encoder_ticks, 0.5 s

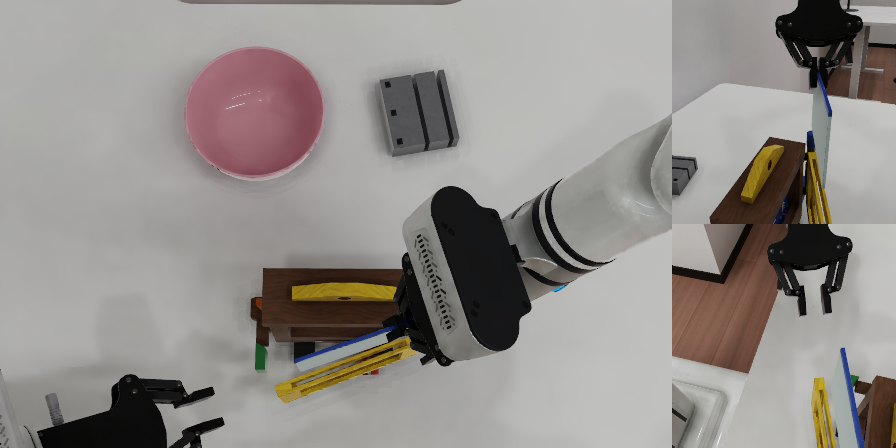R joints 55 80 -122 -88 -82 -79 125, 277 -45 240, -15 46 -87, 95 32 0, 3. L joints 13 -77 123 99 -125 -44 103, 213 119 185, 30 -81 -50, -94 -35 0, 19. Camera 165 5 950, 27 0 -96, 0 -100 0
2679,2961,663,1047,1117,1153,3470,3,2192,1175,3449,3175,629,1552,3224,19

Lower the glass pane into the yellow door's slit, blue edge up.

2666,2995,638,1065,1093,1170,3442,0,2192,1175,3449,3175,629,1552,3224,19
